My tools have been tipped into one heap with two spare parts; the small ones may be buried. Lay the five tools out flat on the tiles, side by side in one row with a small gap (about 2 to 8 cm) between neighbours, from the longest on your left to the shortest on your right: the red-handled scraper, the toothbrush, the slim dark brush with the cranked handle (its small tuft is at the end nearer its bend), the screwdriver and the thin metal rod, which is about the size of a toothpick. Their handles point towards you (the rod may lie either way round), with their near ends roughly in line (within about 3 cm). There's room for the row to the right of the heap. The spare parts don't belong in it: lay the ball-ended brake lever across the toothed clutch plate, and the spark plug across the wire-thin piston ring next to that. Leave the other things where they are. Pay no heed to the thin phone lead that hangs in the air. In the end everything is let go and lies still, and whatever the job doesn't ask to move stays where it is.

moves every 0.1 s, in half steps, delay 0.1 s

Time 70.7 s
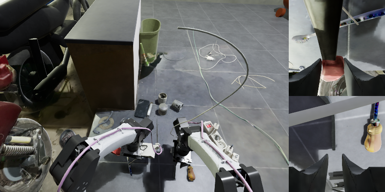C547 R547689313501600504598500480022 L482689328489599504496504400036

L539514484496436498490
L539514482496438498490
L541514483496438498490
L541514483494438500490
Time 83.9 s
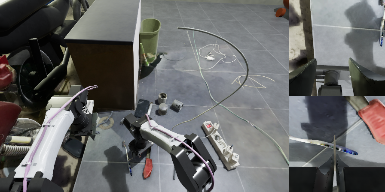C547 R496691324500600500564500423002 L443656330499598522600500508052

R581514479498482494499 L551570489482494501493
R584516475498474494499 L555578493480490501493
R592514474498470494499 L561584494480488501500
R594514476500468494499 L563584492480486501495
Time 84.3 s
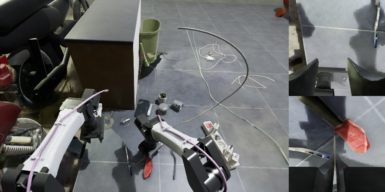C547 R510691322501600500570499428002 L453664330499599517600500508046

R594514474500466494499 L563582490480486501495
R594516472501464492499 L561582490480484501500
R594514474500464494499 L559584488480484501495
R594514474498464494499 L559584486480484501500
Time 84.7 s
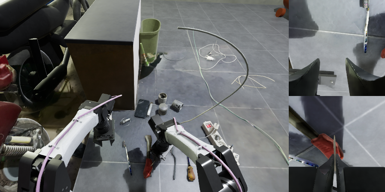C547 R523691320502600503577500437002 L462672331499599512599500513041

R592514472498464494499 L559584484480486501500
R590516472498462494499 L563580488482486501500
R590516472498462494499 L567578490482486499500
R590516472498462494499 L569574492484486497500
